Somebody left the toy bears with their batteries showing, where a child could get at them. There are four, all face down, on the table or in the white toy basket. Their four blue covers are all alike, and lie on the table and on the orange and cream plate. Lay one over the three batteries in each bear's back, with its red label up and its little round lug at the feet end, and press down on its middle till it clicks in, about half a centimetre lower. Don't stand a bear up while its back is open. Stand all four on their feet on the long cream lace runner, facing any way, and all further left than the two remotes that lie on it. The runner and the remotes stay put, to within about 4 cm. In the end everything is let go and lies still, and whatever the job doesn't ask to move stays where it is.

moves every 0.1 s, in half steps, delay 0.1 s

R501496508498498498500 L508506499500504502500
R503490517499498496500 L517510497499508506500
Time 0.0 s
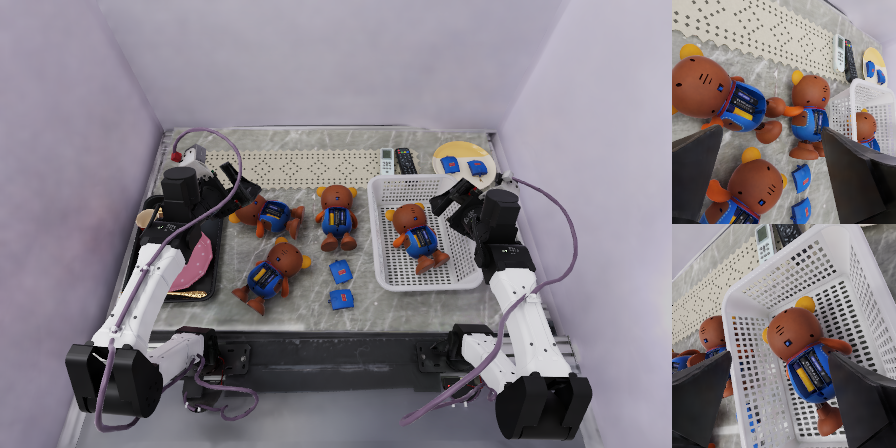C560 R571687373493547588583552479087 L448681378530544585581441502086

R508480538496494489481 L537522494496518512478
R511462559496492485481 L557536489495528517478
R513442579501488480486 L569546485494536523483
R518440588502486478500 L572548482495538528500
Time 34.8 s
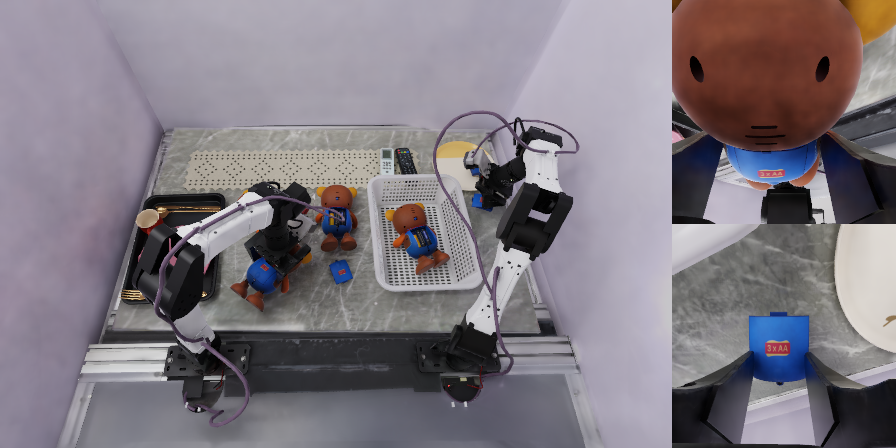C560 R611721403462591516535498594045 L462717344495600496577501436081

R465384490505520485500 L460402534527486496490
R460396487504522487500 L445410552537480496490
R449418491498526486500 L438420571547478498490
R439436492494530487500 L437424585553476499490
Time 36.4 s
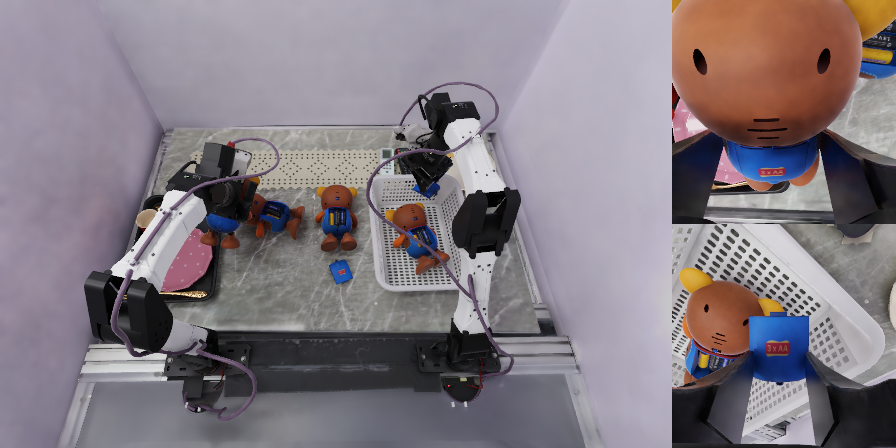C560 R563704400486598513573501568045 L433697377491582556596522483081

R453458504522538491500 L451396601569478501490
R449460502519540493500 L448388603573478502490
R436466497519542493500 L439382611579474501490
R449468502519532493500 L446388594571476502490
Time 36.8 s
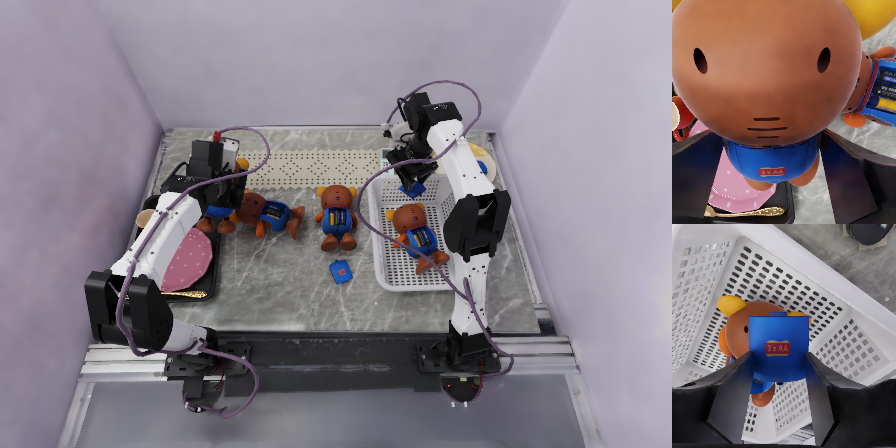C560 R553702399490598517582498558045 L427695386487572568597524494081

R443466501521532495500 L443382598573474502490
R443464503523536496500 L444378604575474502490
R460464508523532496500 L453388589567478501490
R452462506527534498500 L447398597567476501490
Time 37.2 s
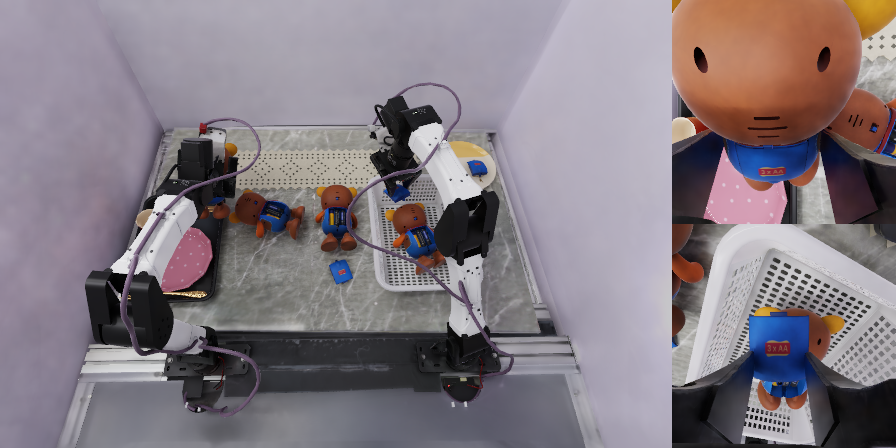C560 R543702396494598518588496548045 L421691395481560578597524506080

R441464502527534498500 L449410601565476501490
R429462498528538501500 L447428613565476499490
R420462491530540503500 L445438621565476499490
R418460490532542505500 L445438621565476499490
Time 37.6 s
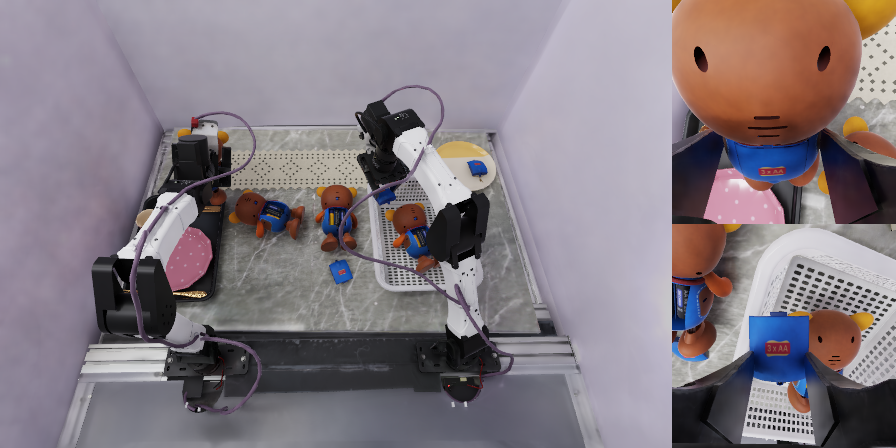C560 R533701393497598522592494538045 L416692404475550583596523515080

R422460493533544508500 L447432621567476499490
R430472494533542508500 L449424621571476500490
R434484497533542510500 L447416623573476500490
R461484506529534507500 L455400598567480501490
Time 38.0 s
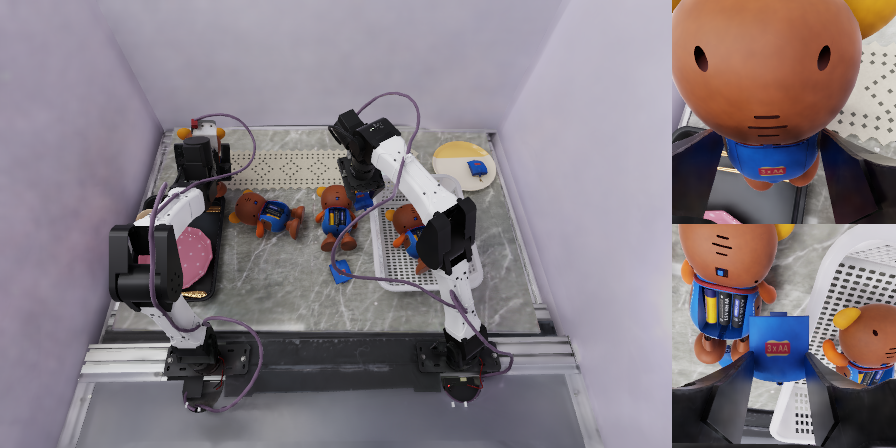C560 R519701388499596528597494525045 L411702416470543585595520523080

R484482513526526504500 L465380575560484502490
R502474523524520502500 L472356556559486502490
R508472524522514500500 L477344553559488502490
R513470520520512499500 L478350549555488501490
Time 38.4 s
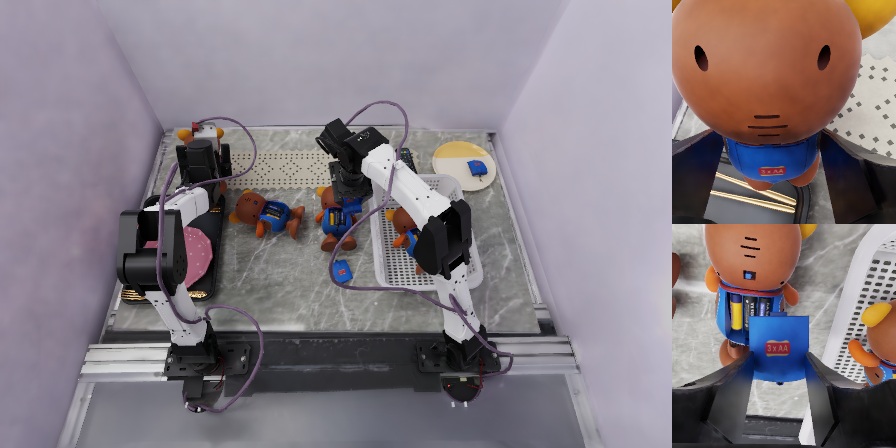C560 R513703386499595532598495517045 L409707421467539586594519527080

R513470518520510499500 L478356545550490502490
R512472516518508499500 L481362541548490502490
R489498504518512503500 L474390561551490500490
R464530494515514507500 L471428574549488500490
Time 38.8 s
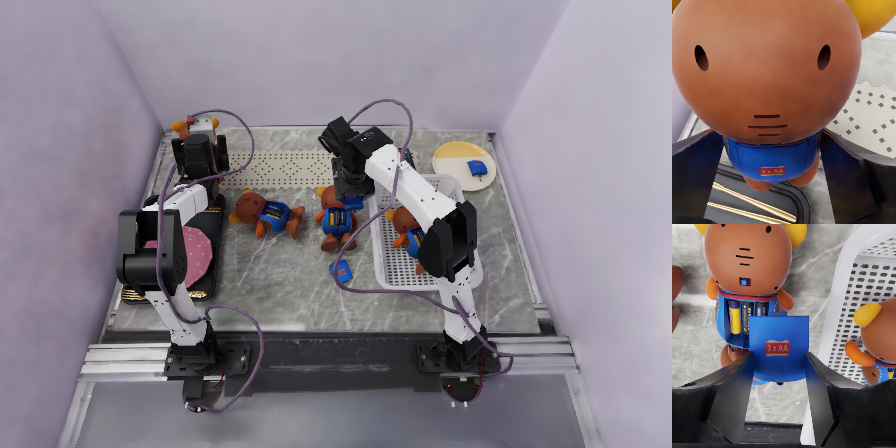C560 R514699388500592538599495513045 L407699425464530588593517532080

R450560482511518508500 L470472580543490499490
R437568475509516510500 L475520577533490499490
R447548487508512512500 L485542554518496499490
R462528496510512512500 L494546536512498500490
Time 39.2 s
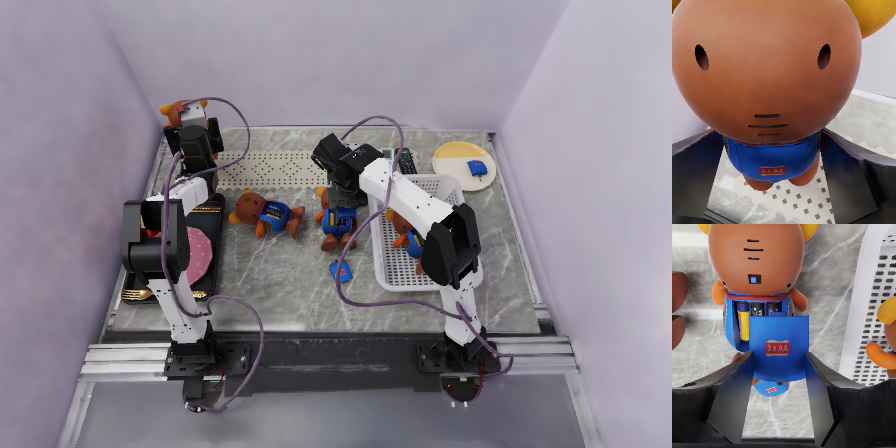C560 R509707384502591542600496505045 L402694435458514590591510541080

R475510502511510510500 L498526526514500498490
R482506501509508508500 L500510524520502499490
R486504500505504505500 L501512520518502499490
R488508496 L501518516514502500490
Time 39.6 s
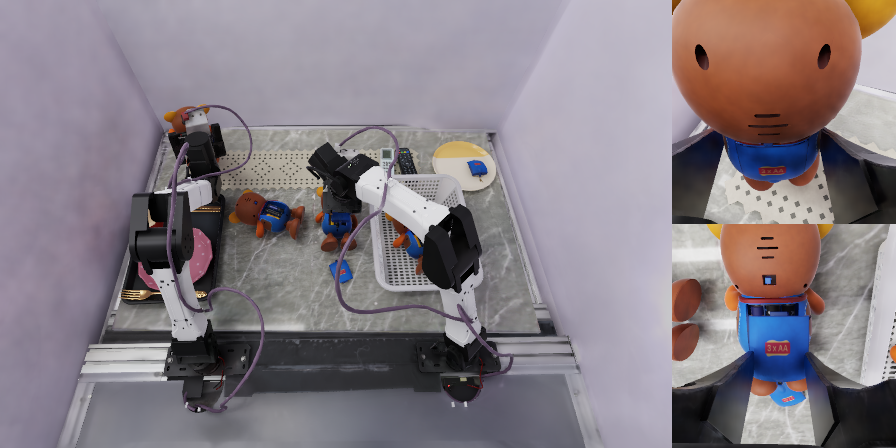C560 R506709384500589546600501500045 L401700437457513589590509543080

R492510497 L504524511510504502490
R495508495 L505526507506504501490
R497508493 L505528505506504501490
R497508493 L506534503
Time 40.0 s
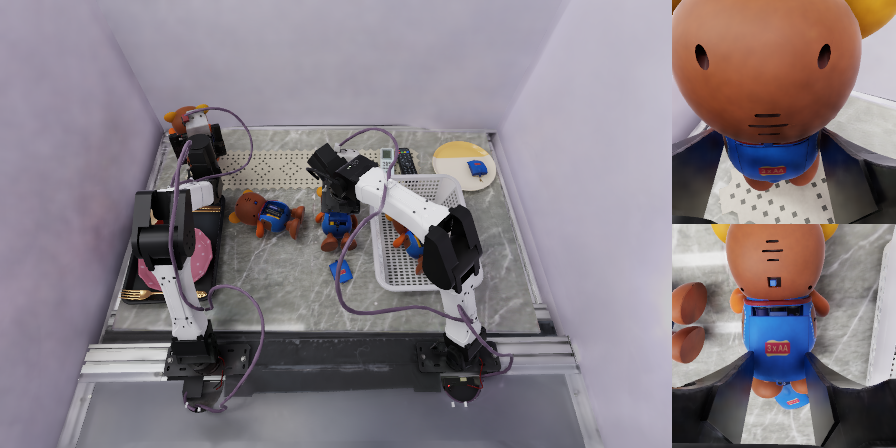C560 R505709384499588547600502499045 L401701439456510589590508543080

R497508493 L506540503
R499506496 L506542501
R500506498 L506538499
R500506498 L507534497
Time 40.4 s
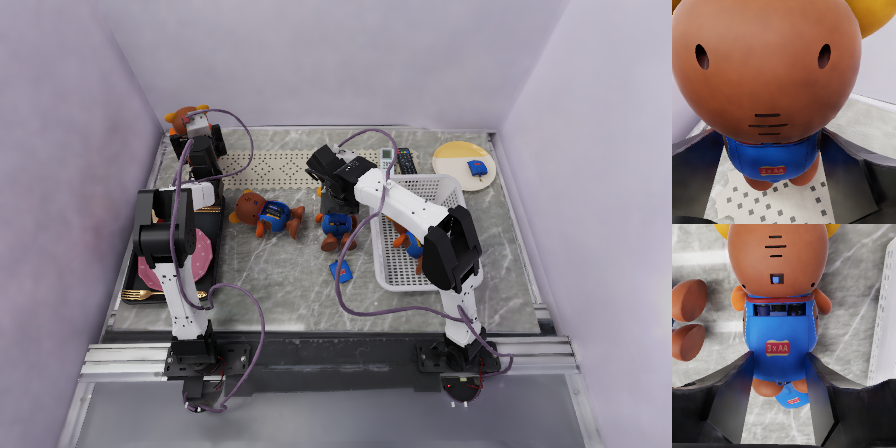C560 R505710383499588547600502499045 L401702440456508589590507544080

R502504500 L507530497
R502504500 L507530497
R500504500 L507532495
R500504500 L507532495
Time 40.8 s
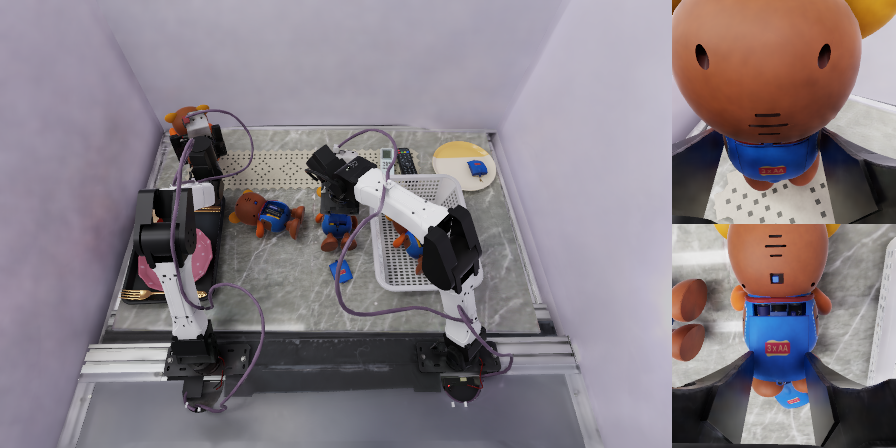C560 R505710383499588547600502499045 L401702440456507589590507544080

R500504500 L507528495
L506514499
L504500501
L504490503
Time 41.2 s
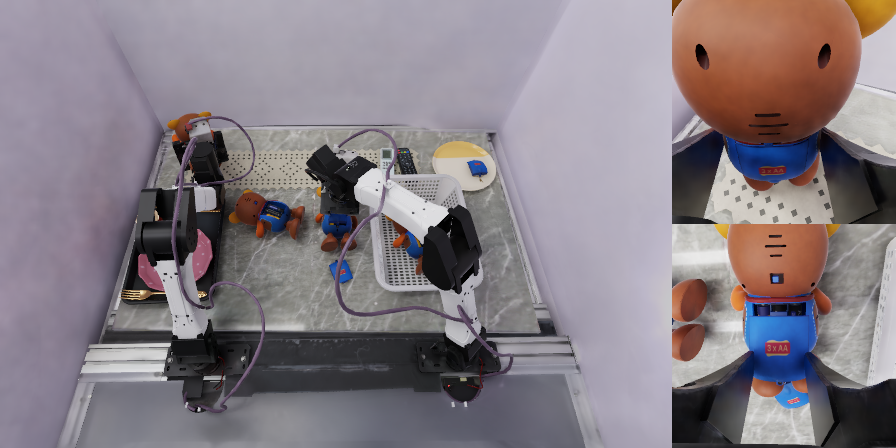C560 R505710383499588547600502499045 L401707439456509589590508543080

L504490503
L502494502
L502496500
L502496500
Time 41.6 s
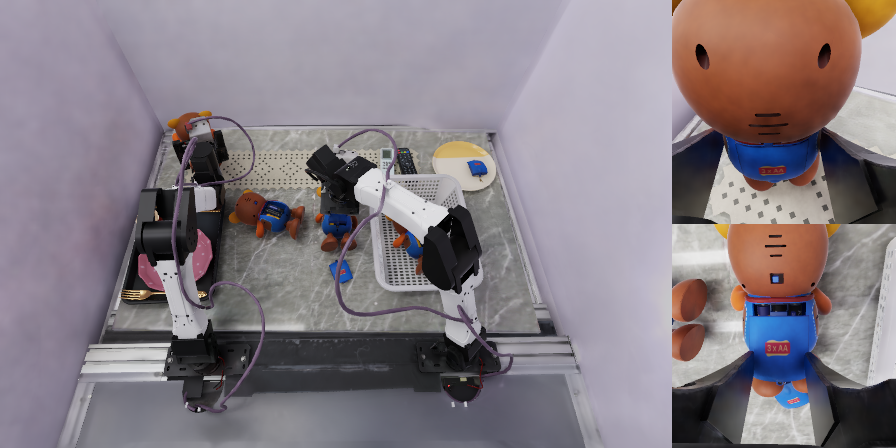C560 R505710383499588547600502499045 L401706439457508590590507543080

L500496500
L500496500
L500496500
hold
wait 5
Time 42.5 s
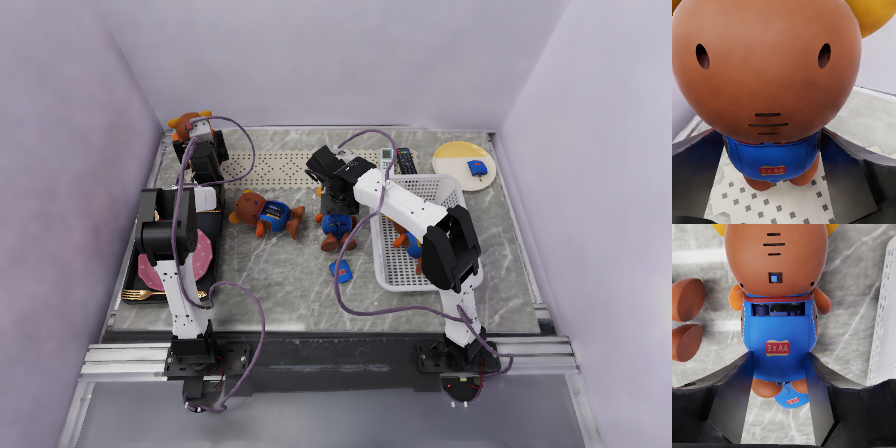C560 R505710383499589546600501499045 L401706439457508590590507542080

L500496500
hold
R497500504502496500500 L500500500496502497490
R497502508502494500500 L500504500494502497490
R494506509504494501500 L500510500493504495490
R494510511504494503500 L500512502493504493490
R494510511504496503500 L498510502495504493490
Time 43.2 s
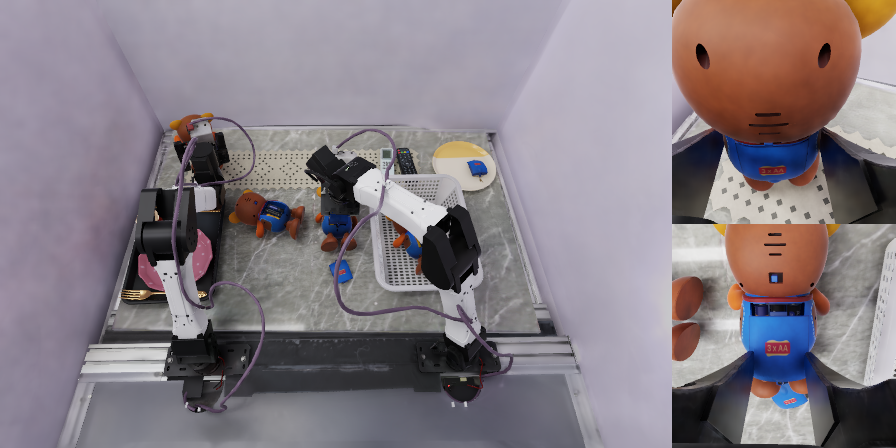C560 R505710383499588547600500502045 L402709439458512590591509541080

R495510507 L495510503
R497512504 L497510504
R500512502 L497512506
R500512502 L497516504
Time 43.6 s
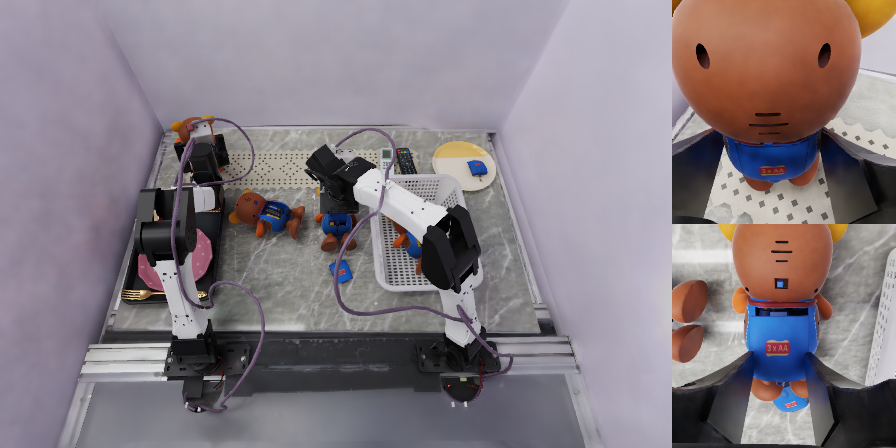C560 R504710384498588548600501503045 L402711438460515590592509539080

R500512502 L497518504
R500512500 L497518504
R502512498 L495518503505498497490
R502506498 L495518503505498497490
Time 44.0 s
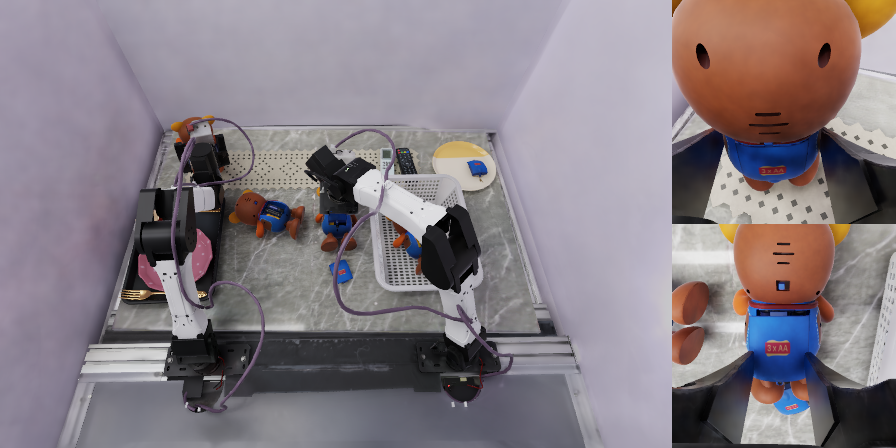C560 R504711384498587548600501503045 L402711438460515591592509539080

L497518504
L496522501503498496514
L496520499500498498507
L498512498500498498507
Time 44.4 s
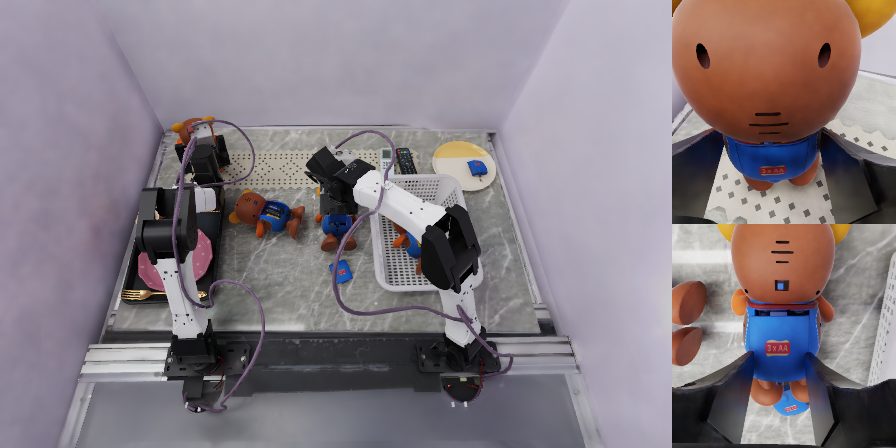C560 R504712384498588548600501503045 L402712439460513591592507539083

L499520492
L504538478488498500500
L509546469482500499500
L518552450480500499500
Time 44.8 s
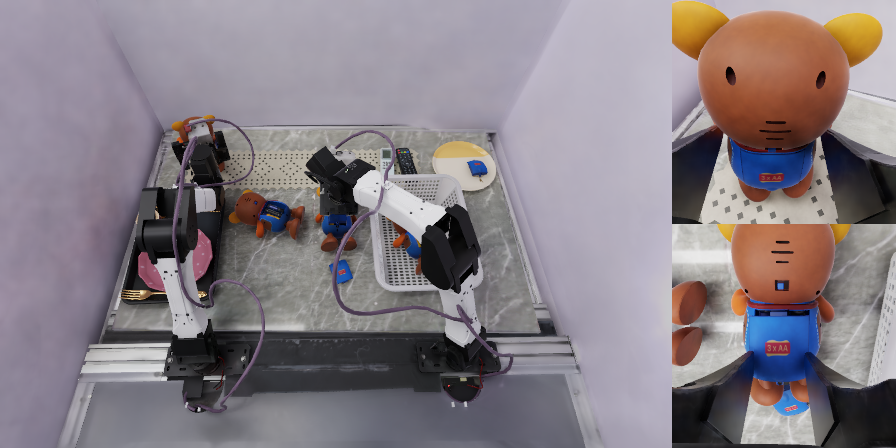C560 R504712384498588548600501503045 L402708440460505592592503540086

L527554436478500498500
L533536422480500501500
L535514423484500501500
L533500437488500500500
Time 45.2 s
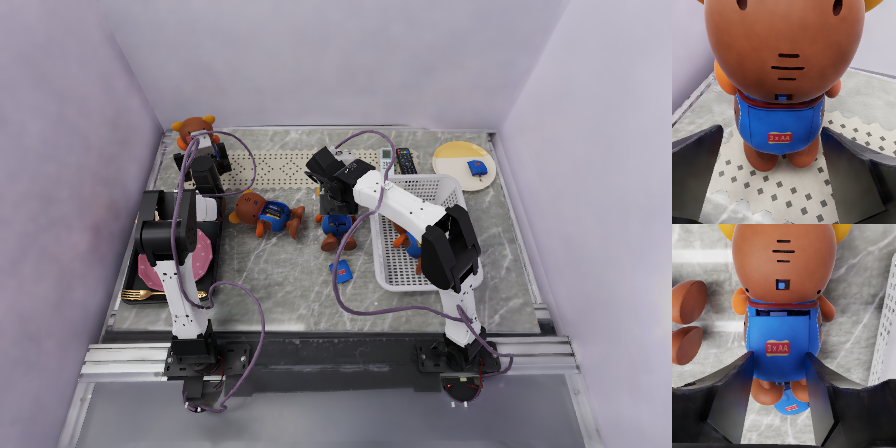C560 R504712384497588548600501504045 L403713433460509591592504540086

L525494449488498500500
L517500458484498501500
L514510462480498501500
L514518462478498500500
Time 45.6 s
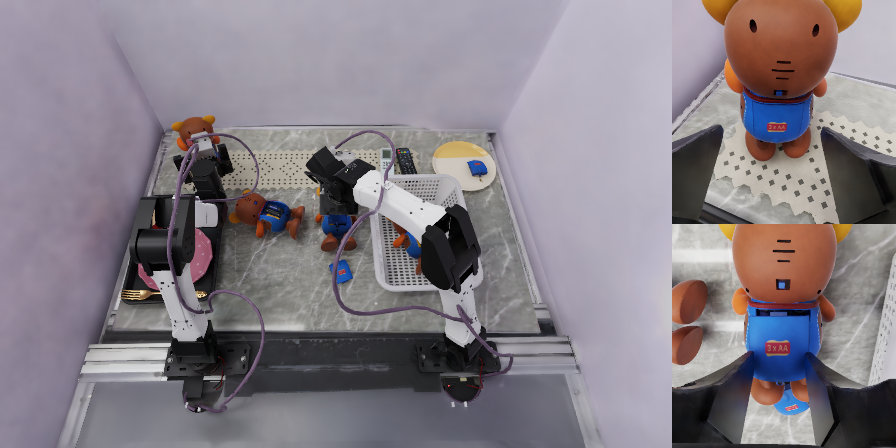C560 R504712384497588548600501504045 L406706428460504592592502540086

L514528464476498500500
L513544468471498501500
L511550469469500501500
L511548469469500501500
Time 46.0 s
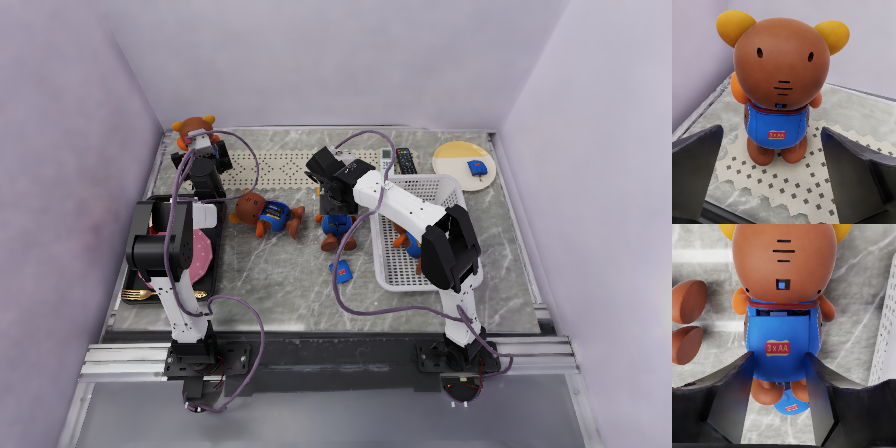C560 R504712384497588548600501504045 L407701427460501592592501540086

L512542467469500501500
L512538467469500501500
L511544471469500501500
L511552473469500501500
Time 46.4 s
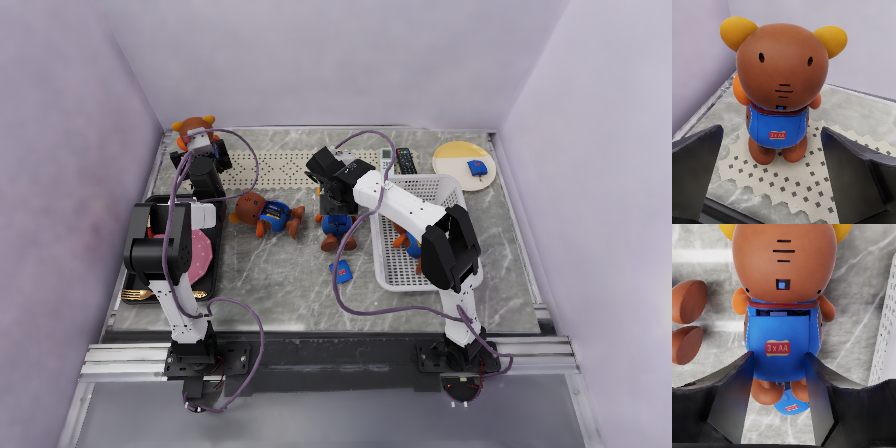C560 R504712384497588548600501504045 L407698426460502591592501540086

L510560475469500501500
L510562475469500501500
L510560475469500501500
L510560475469500501500
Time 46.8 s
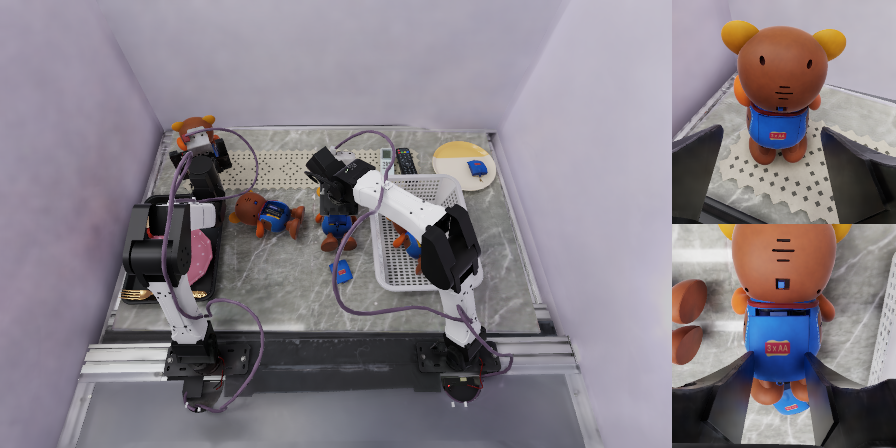C560 R504712384497588548600501504044 L407698425460502591592501540086

L510558477471500501500
L505548481475500502500
L500538486480500501500
L498530489484500501500
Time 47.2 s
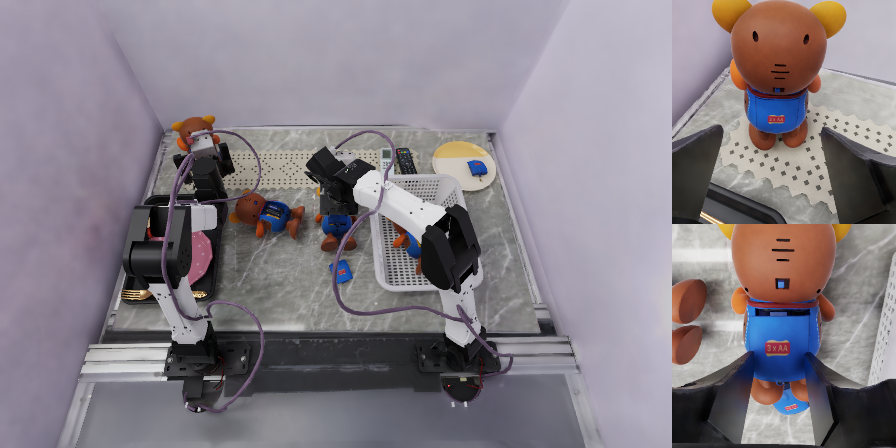C560 R504712384497588548600501504044 L409702423460508591592504540086

L497522493490500500500
L499514496494500501500
L498508498
hold
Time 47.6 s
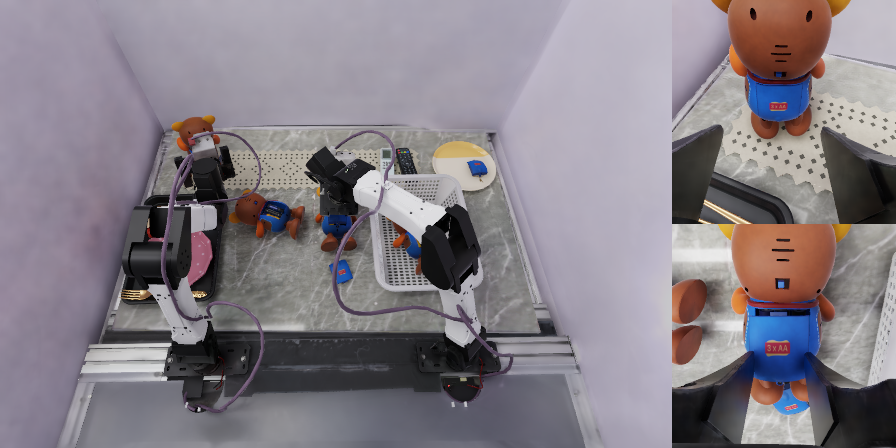C560 R504712384497588548600501504044 L409705422460513591592506540086

hold
hold
hold
R500498500500500502514
R500496500500500502514
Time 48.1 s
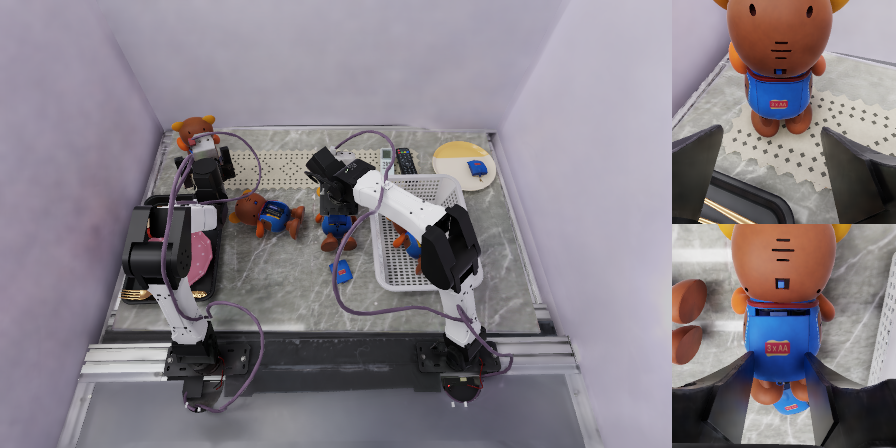C560 R504712384497588548600501504045 L409706422460514591592506540086

R498490500500500502511
R498484500
R497478504492500499500
R498472510484500499500
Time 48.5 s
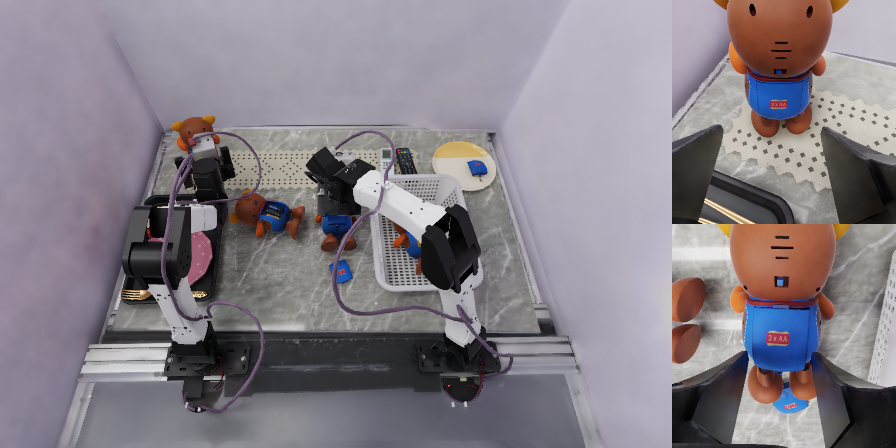C560 R504712383498588547600500504057 L409706422460514591592506540086

R495476517472502497460
R506502513461502493460
R518528501455502488460
R523542484456500487486
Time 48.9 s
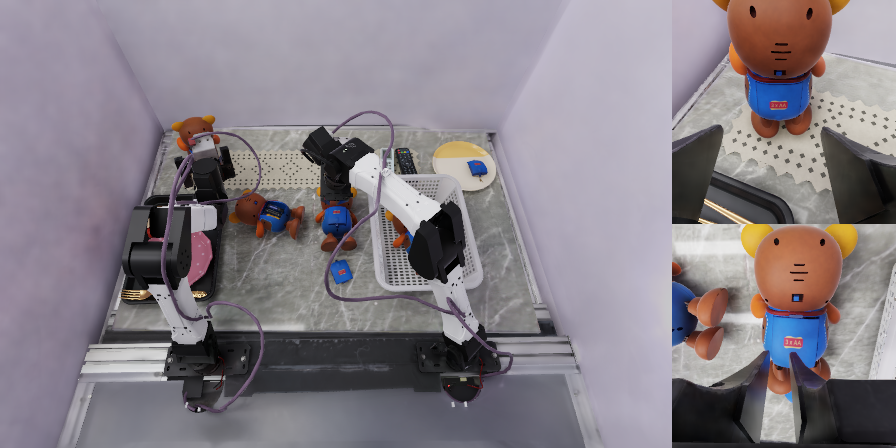C560 R501705389496591541600504503017 L409705422460514591592506540086

R523538473467500488492
R516526474479498492500
R512516480487500496500
R508512489490500496500
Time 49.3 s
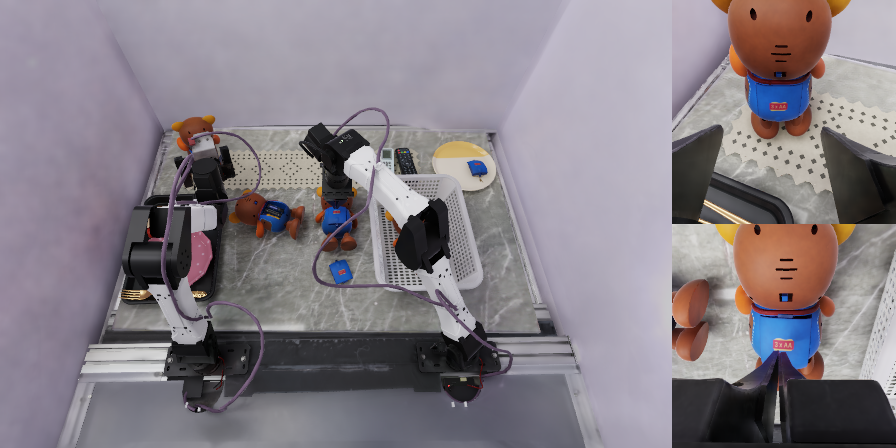C560 R503709388500596529600500502003 L409705422460513591592506540086

R508512491492500497500
R505512495494500497500
R502512498
R502510498
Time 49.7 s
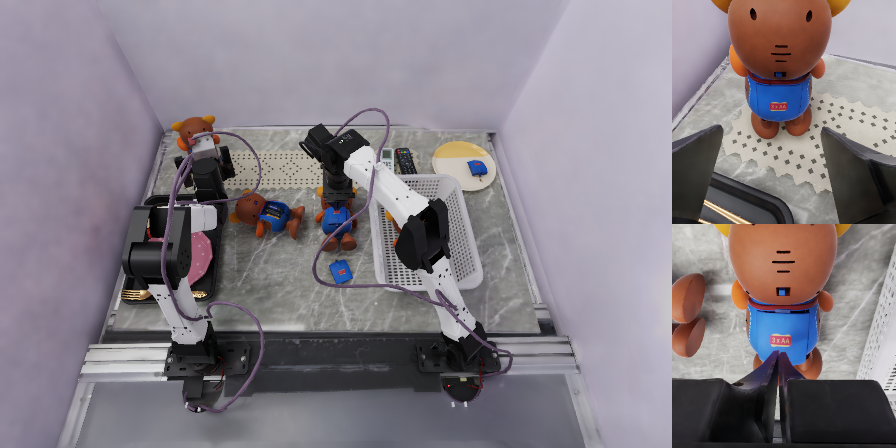C560 R504709387500596527600499502003 L409705422460513591592506540086

R502510498
R502510500
R502506502
R502502502
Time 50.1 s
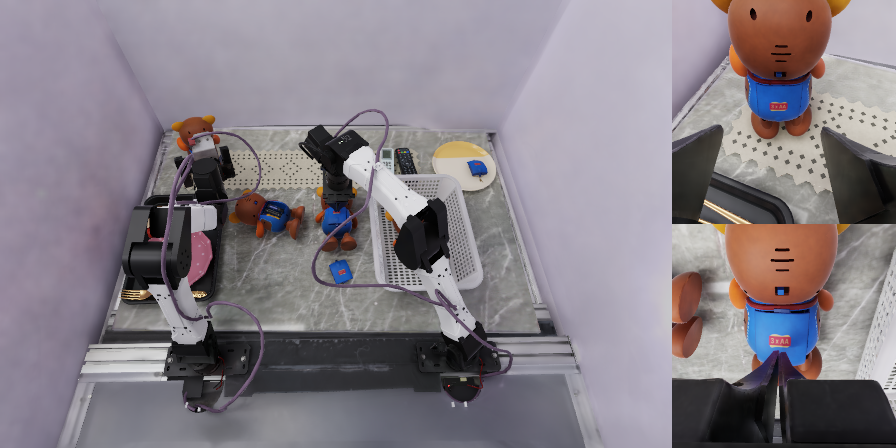C560 R504710386501597525600498503003 L409705422460513591592506540086

hold
R500496502
R500496502
R498496502
R498496502
R498496502
R498496502
R498496502
R498496502
R500496502
R500496502
R500496502
R500496502
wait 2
R500508502
R502518500
R502532500
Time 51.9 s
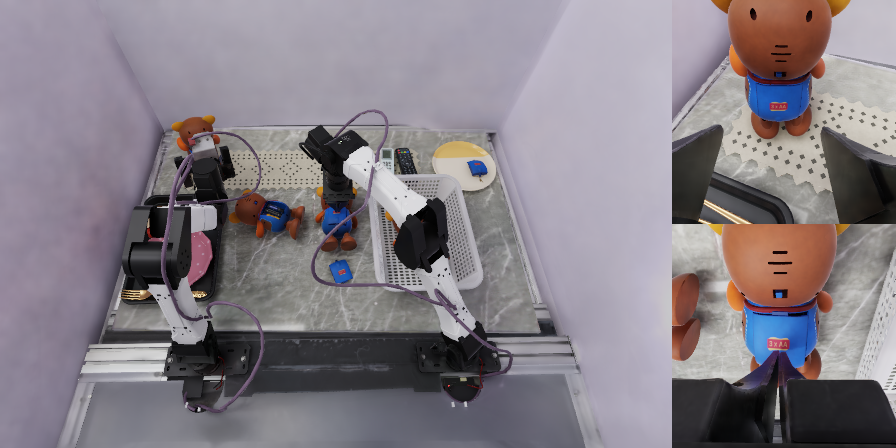C560 R504711387501597525600498502003 L409705422460513591592506540086

R507544497
R504536499
R502538500
R502542500
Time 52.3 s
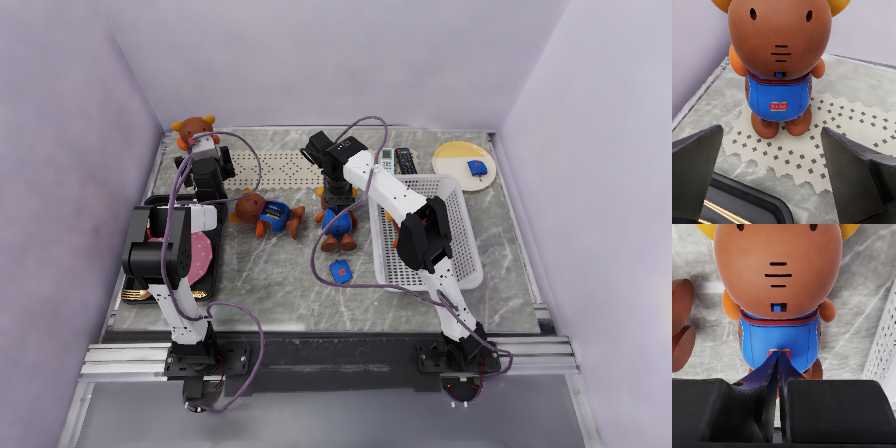C560 R504715387501597525600499503003 L409705422460513591592506540086

R502544500
R502544500
R502544498
R502526498
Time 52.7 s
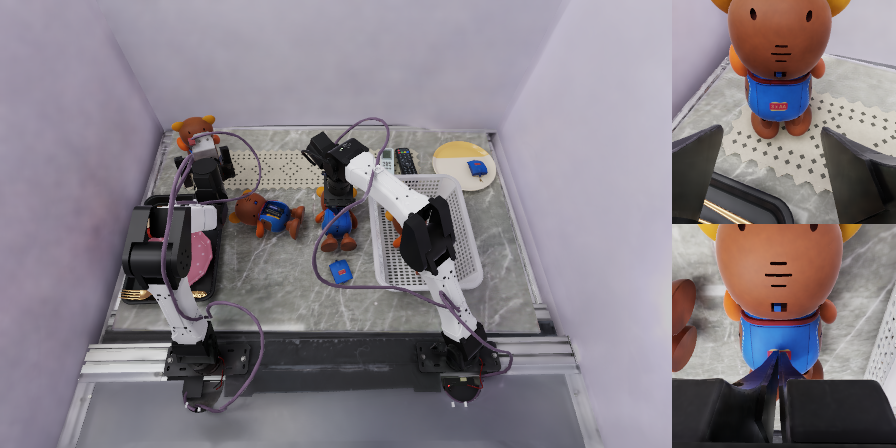C560 R504715387500596527600500503003 L409705422460513591592506540086

R502508498
R504490499
R502474498
R506474499494502497540
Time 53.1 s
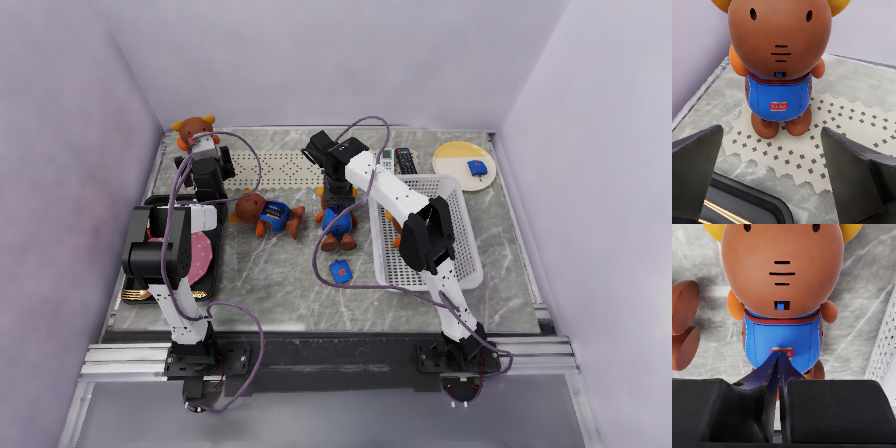C560 R504713387499596528600501503003 L409705422460513591592506540086

R510484500493502495540
R512506498491502492540
R512520498489500490540
R513526496489500490540
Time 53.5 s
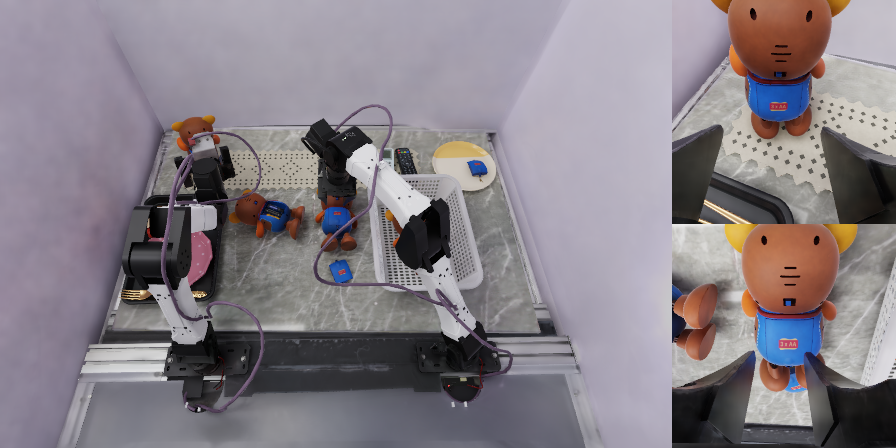C560 R503707390497595530600502502052 L409705422460513591592506540086

R510524500491500492527
R509528497491500494506
R509534497493500495500
R507552495493500495500
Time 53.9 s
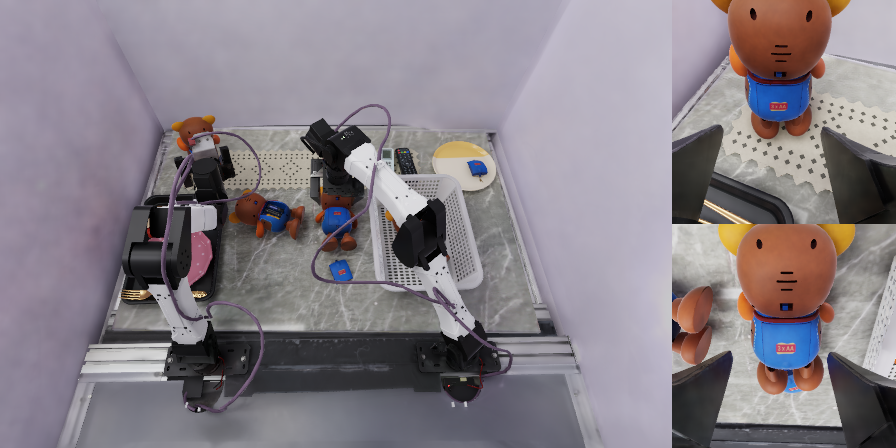C560 R503708390499596529600501502085 L409705422460513591592506540086

R505564495493500495500
R505558493495500495500
R500538500
R497526504
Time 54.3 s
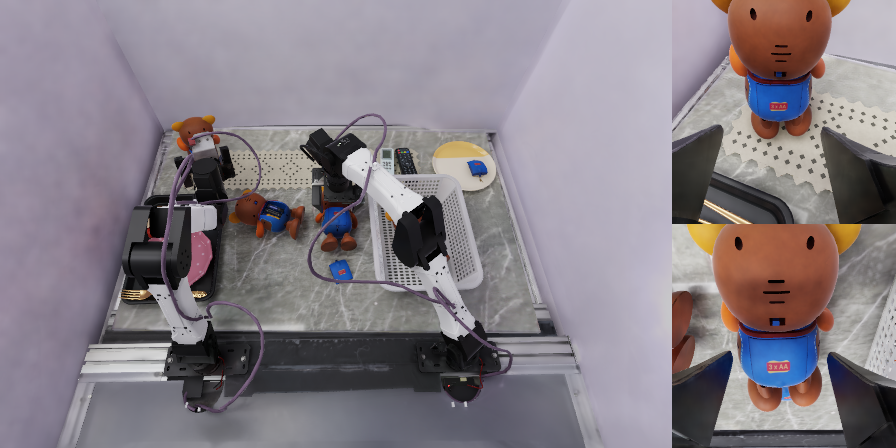C560 R505717389502597524600497502085 L409705422460513591592506540086

R498520502
R500514500
R500504500
R500498500
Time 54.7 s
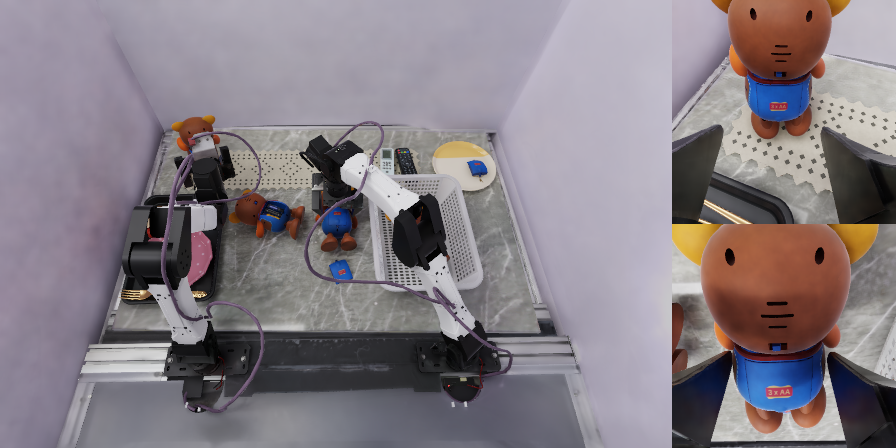C560 R504723390503597524600497502085 L409705422460513591592506540086

R500498498
R503502496
hold
hold
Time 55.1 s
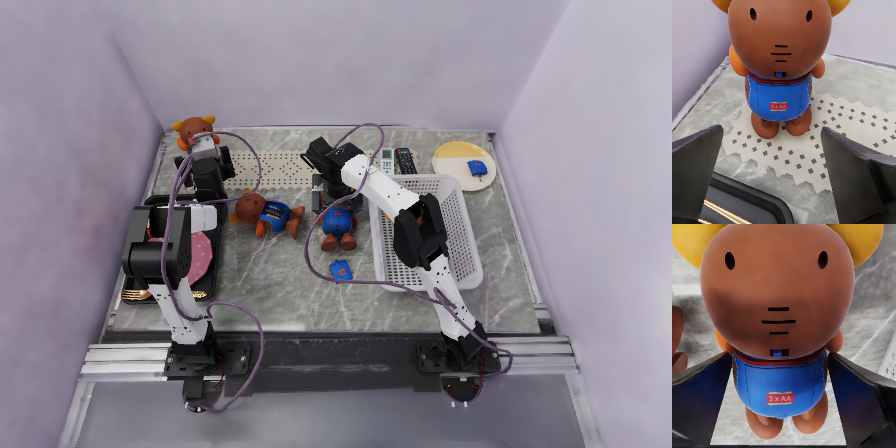C560 R504724390502597524600498502085 L409705422460513591592506540086

hold
hold
hold
hold
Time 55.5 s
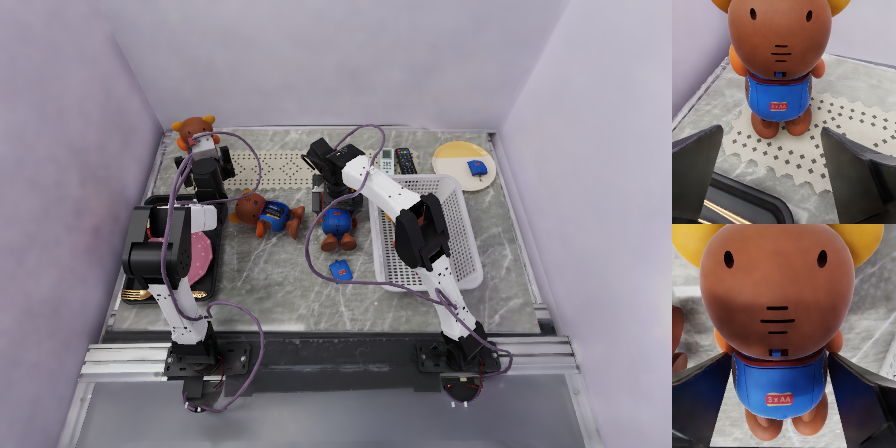C560 R504724390501597526600499502085 L409705422460513591592506540086

hold
hold
hold
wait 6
R502498498498500500460
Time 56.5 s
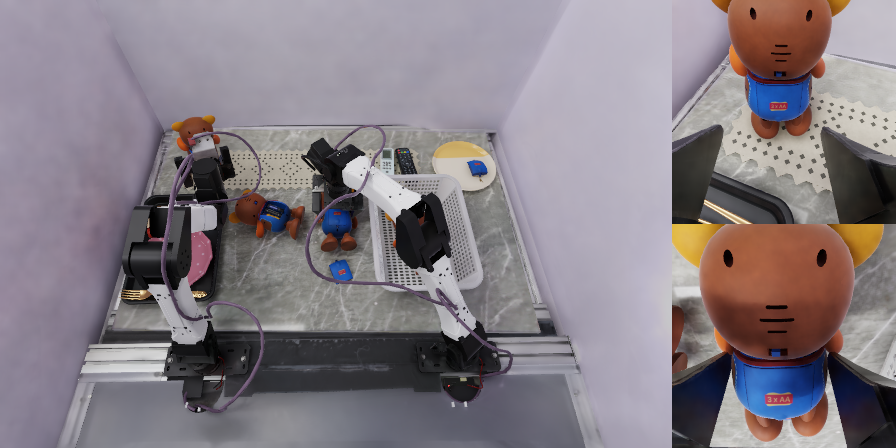C560 R504724390501597526600499502085 L409705422460513591592506540086

R502498498498500500460
R502498500500500500460
R500498498500500500460
R500498500500500500460
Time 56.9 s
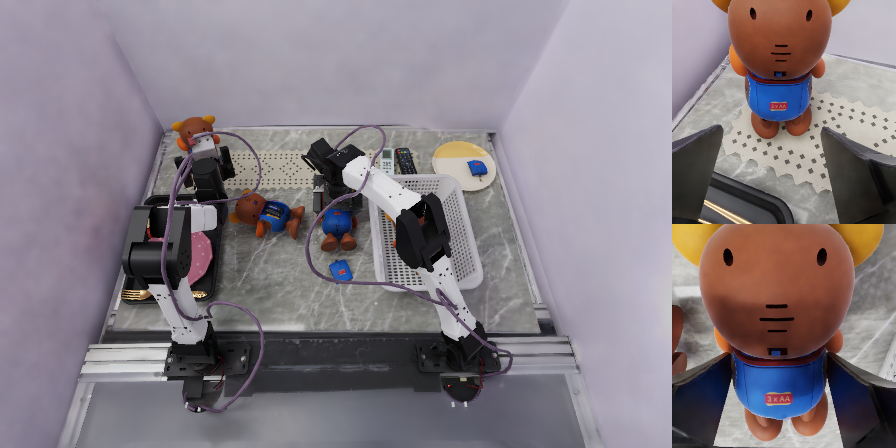C560 R504724390501597526600499502080 L409705422460513591592506540086

R500498498500500500460
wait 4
R502490500
R500480500
R500458500
R500432502504500503490
R494408509509500508490
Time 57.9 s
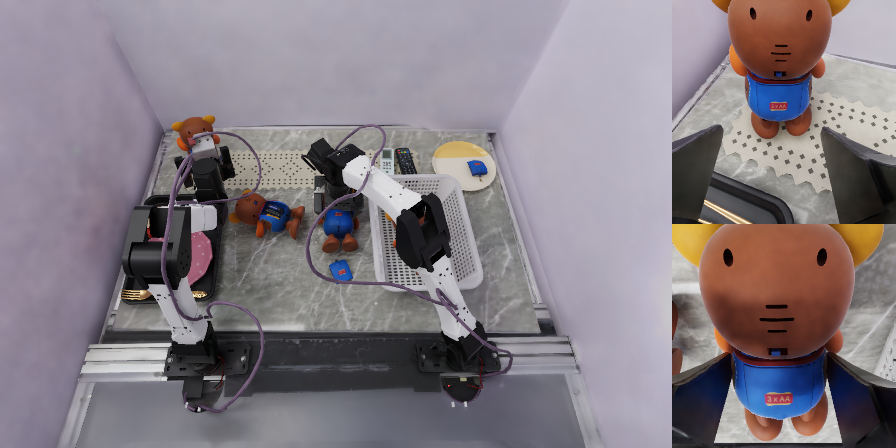C560 R506723388503597523600497502080 L409705422460513591592506540086

R487398518516500513490
R484398522522498514490
R484398526528496515490
R477402539540494517490
